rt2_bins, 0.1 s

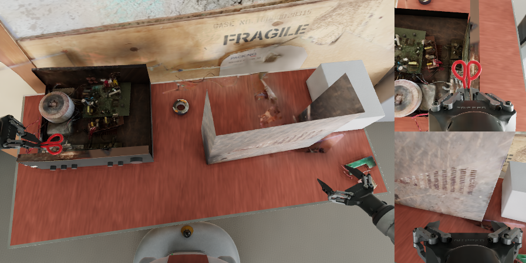R 306 -453 152, 75 33 -58, 41 -91 1, 102. L 378 428 209, -2 -35 -94, -99 -11 6, 14. Camera 153 3 936, 34 -4 -94, -1 -100 4

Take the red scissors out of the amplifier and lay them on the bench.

0 128 128 128 128 128 128 0 117 126 127 128 131 124 255
